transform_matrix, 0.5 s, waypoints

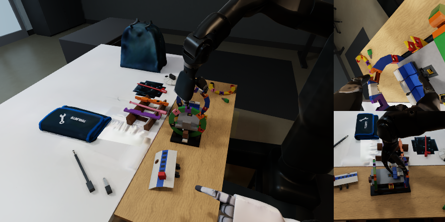R 417 -4 129, -34 -58 -74, 45 59 -67, 77, tips 8 75 178, 8 170 188, -6 89 119, -24 94 123, -44 99 121. L 299 365 148, 79 -36 -49, 60 39 69, 79, tips -15 82 177, -13 180 178, 3 103 116, 23 104 115, 41 111 118. Camera 312 608 570, 28 -72 -63, -93 -36 0
right matrix: -0.826 0.451 -0.338 0.417 0.560 0.591 -0.580 -0.004 -0.061 -0.669 -0.741 0.129; gripper: 0.077; thumb: 0.008 0.075 0.178; index: 0.008 0.170 0.188; middle: -0.006 0.089 0.119; ring: -0.024 0.094 0.123; little: -0.044 0.099 0.121
left matrix: 0.060 0.604 0.795 0.299 0.847 0.391 -0.361 0.365 -0.528 0.695 -0.488 0.148; gripper: 0.079; thumb: -0.015 0.082 0.177; index: -0.013 0.180 0.178; middle: 0.003 0.103 0.116; ring: 0.023 0.104 0.115; little: 0.041 0.111 0.118

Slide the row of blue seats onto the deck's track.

right matrix: -0.824 0.455 -0.337 0.420 0.562 0.588 -0.581 -0.019 -0.066 -0.669 -0.741 0.128; gripper: 0.081
left matrix: 0.060 0.605 0.794 0.299 0.846 0.391 -0.362 0.365 -0.529 0.694 -0.488 0.149; gripper: 0.082; thumb: -0.014 0.083 0.177; index: -0.013 0.179 0.178
